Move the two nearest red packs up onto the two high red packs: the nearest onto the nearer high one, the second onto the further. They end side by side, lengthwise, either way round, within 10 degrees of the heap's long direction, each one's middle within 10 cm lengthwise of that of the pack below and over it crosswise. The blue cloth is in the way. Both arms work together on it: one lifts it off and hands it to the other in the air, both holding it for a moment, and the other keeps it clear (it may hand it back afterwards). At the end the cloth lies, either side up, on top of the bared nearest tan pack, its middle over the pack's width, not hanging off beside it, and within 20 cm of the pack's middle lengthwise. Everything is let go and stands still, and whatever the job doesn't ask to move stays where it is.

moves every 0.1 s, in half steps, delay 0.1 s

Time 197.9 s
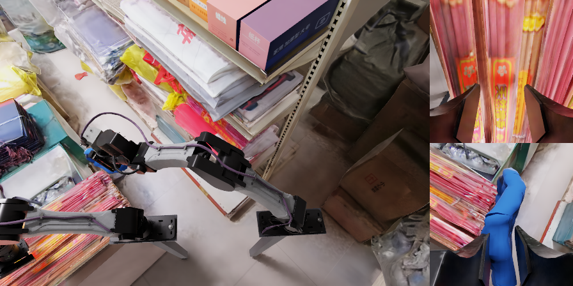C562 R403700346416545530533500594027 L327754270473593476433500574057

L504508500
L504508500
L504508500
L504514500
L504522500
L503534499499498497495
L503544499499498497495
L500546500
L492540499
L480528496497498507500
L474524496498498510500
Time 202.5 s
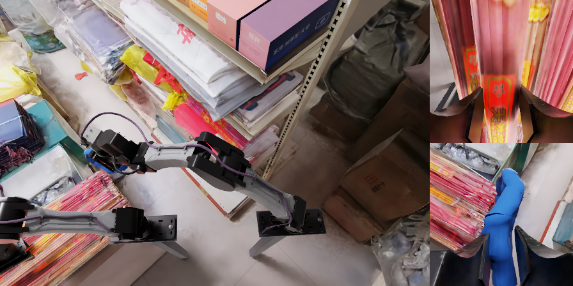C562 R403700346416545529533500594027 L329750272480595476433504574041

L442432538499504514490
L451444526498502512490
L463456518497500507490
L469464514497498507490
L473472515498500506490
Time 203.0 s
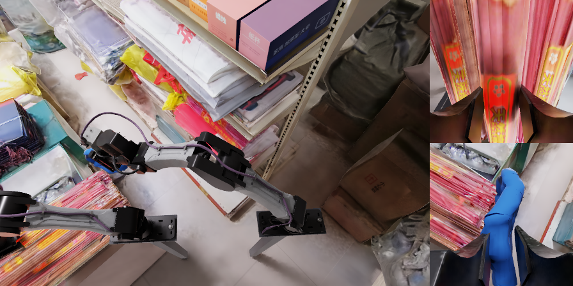C562 R403700346416545529533500594027 L322744278476594477435501576041

L478476513
L477476515
L473474515498500506490
L473472515497500507490
L474470511497500507490
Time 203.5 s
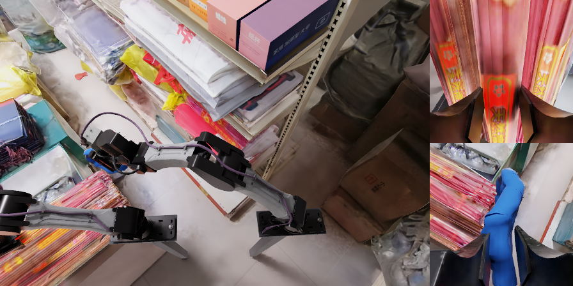C562 R403700346416545529533500594027 L321745280477595478435502576041

L478470507497500507490
L480470503497500507490
L478470502497500507490
L478470502497500507490
L480472503497502507490
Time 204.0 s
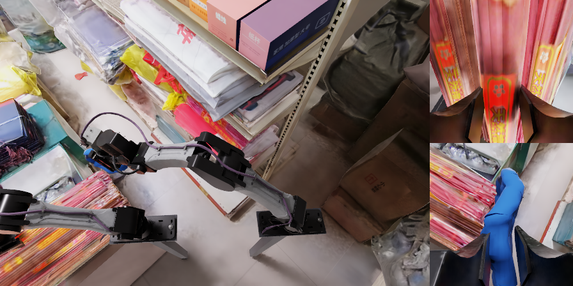C562 R403700346416545529533500594027 L320744281476595477435502576041

L484478502498502506490
L490482503
L491482501
L492484499
L493486497
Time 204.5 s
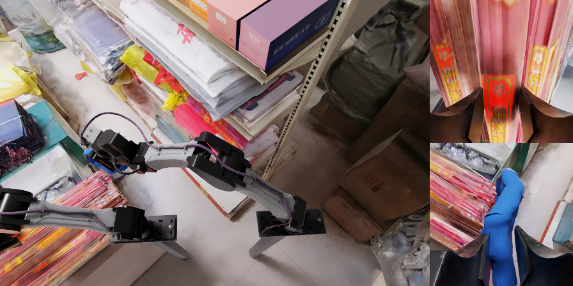C562 R403700346416545529533500594027 L319743282475594477435502576041

L494486498
L494486500
L494488500
L494488498
L494488498
L494488498
L494488500
L494488500
L494490498
L496492499
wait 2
L501504498
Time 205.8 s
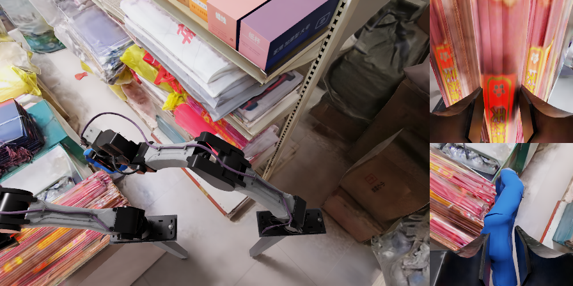C562 R403700346416545529533500594027 L318741281474594477435501576041

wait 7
L498504506
L494504510
L484506519
L479512533
L473524547
L478546558499498491490
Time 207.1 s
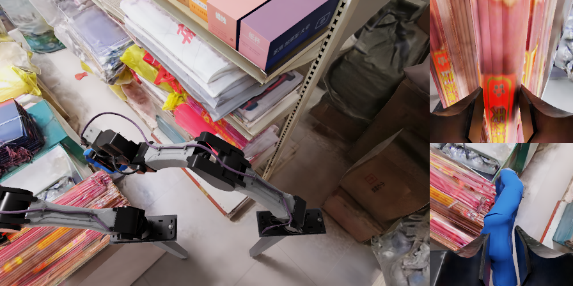C562 R403700346416545529533500594027 L311735283469592477436498577041

L504568545499496485490
L523584535499494480490
L529588524500494478490
L520590514498494482490
L515586510499494487490
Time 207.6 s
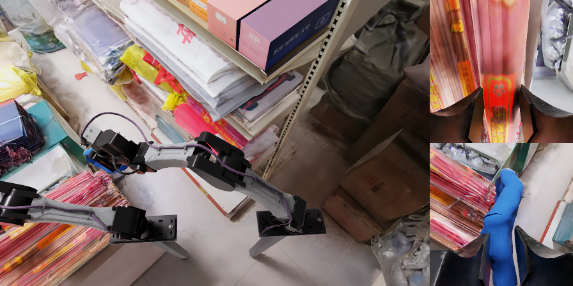C562 R403700346416545529533500594027 L305735291468592477437497578041

L520580510499494487490
L524578509499496487490
L525578508498496489490
L525580508498496489490
L524580505500496489490
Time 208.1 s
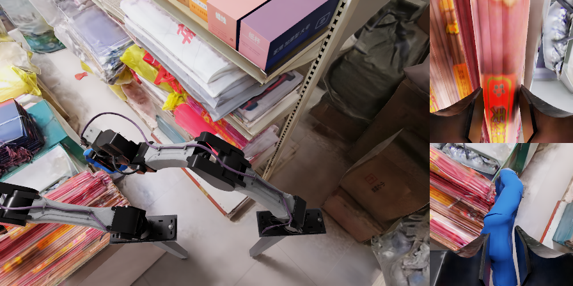C562 R403700346416545529533500594027 L304739292469592477436498577041

L524582505500496489490
L521582506499496491490
L517574507500496494490
L515568506500496494490
L515564506500496494490
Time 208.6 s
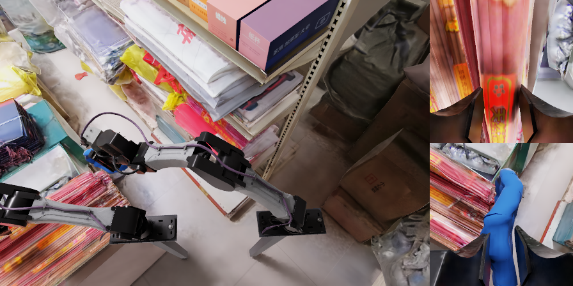C562 R403700346416545529533500594027 L306742292471593477436499577041

L515562506500496494490
L515562506500496494490
L515562506500496494490
L515558506500498494490
L515540506
L507516503
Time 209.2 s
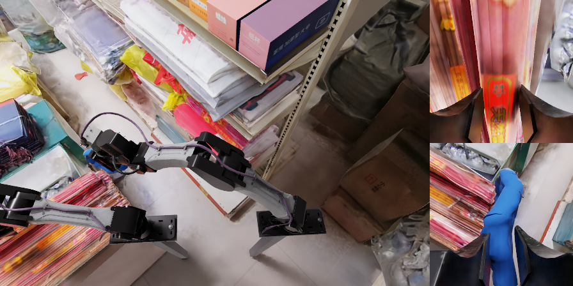C562 R403700346416545529533500594027 L307749292473593476435501576041

L504508501
L504508501
L504508501
L504508501
L504506501
L504506501
L504506501
L504506501
L504506501
L504506501
L504506501500498500522
L504506501500500500522
L504506501500500500520
L514506497498500493500
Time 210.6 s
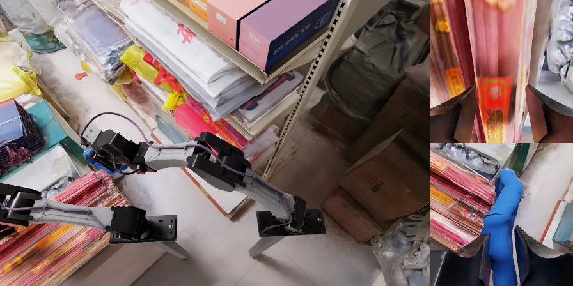C562 R403700346416545529533500594027 L305750293470593477435498576061

L518504492499500491500
L518504492499500491500
L517504494499500491500
L516492493498500493500
L513480494498500493500
L507448494
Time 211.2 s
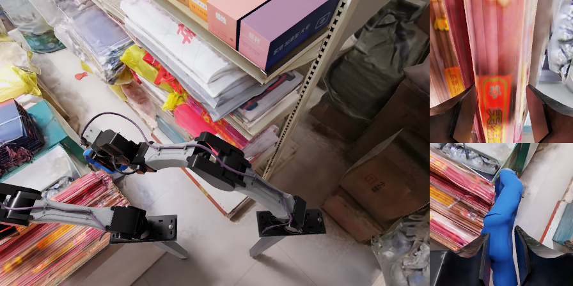C562 R403700346416545529533500594027 L306750293472593477435499576061

L502416494
L497386490
L488358487501500509500
L491356473501500513500
L504374461501502513500
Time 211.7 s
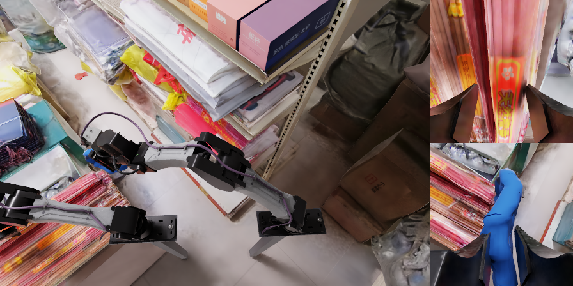C562 R403700346416545529533500594027 L310743293478594476435504576061

L530420439499500508507
L540460423500500506507
L534476423501500509500
L522474427501502513500
L512466432503504520500
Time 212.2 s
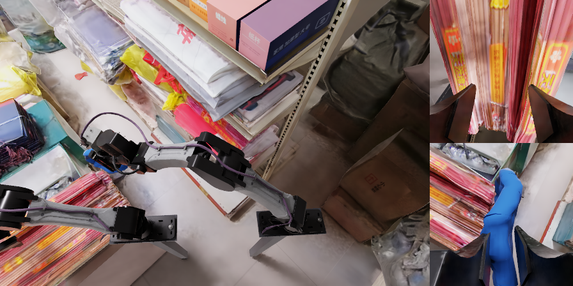C562 R403700346416545529533500594027 L323738282483595474433508574068

L506462434504506523500
L491458451504506523500
L488470453504506523506
L497482452504508523506
L509492450504508519500
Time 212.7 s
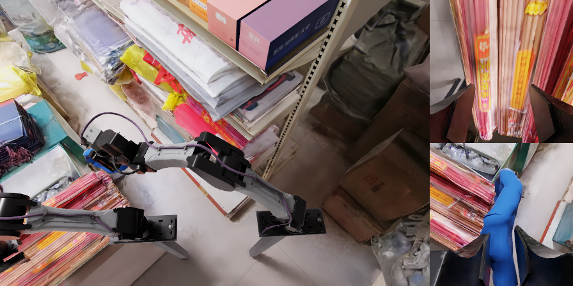C562 R403700346416545529533500594027 L331740270482595474432507573071

L498484454504506519500
L484480459503506520500
L477478470502506522500
L480480475503506520500
L479478477503506520500
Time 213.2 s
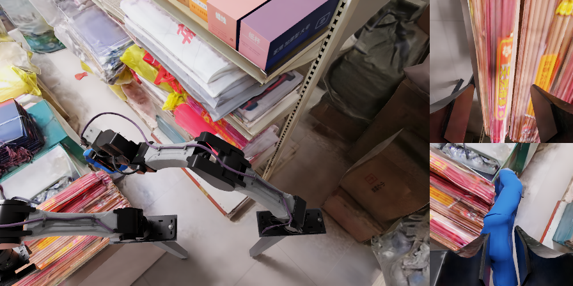C562 R403700346416545529533500594027 L339746263482595474432507573073

L476474478503506520500
L476474480502506518500
L472468485502504518500
L471468487502504518500
L477472487502504516500
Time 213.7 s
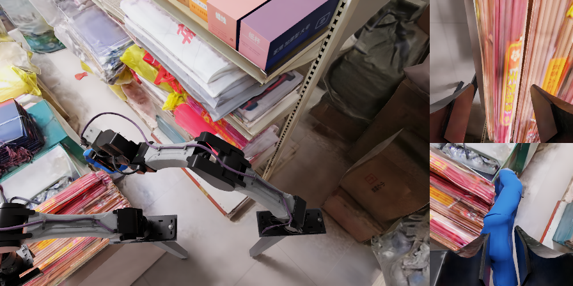C562 R403700346416545529533500594027 L340748260480595474433506574073

L481476484503504514500
L481474484503504514500
L477472487503504514500
L478472491503504514500
L475472492503504514500
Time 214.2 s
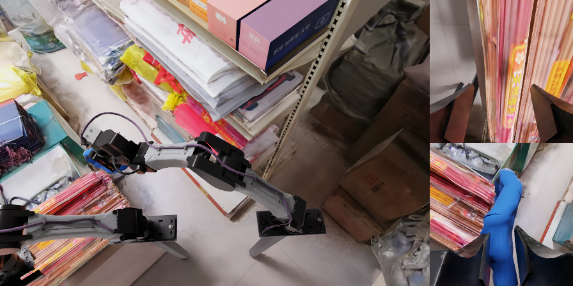C562 R403700346416545529533500594027 L341749259480595475433505574073

L474470494503504514500
L474470494503504514500
L477470493503504514500
L477470493502504511500
L479474494500502511500
